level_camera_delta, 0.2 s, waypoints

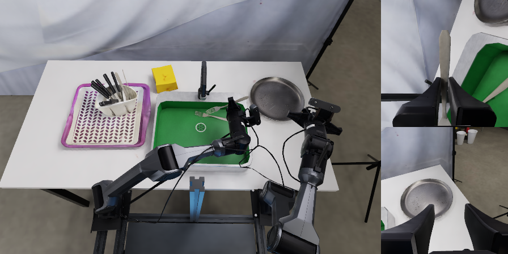R 417 686 419, 37 50 78, 91 -1 -42, 39. L 172 802 530, 2 35 94, 30 89 -34, 10. Camera 974, 0 88 47, 100 0 0

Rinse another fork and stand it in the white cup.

R500500500500500500501 L502490500503500498490
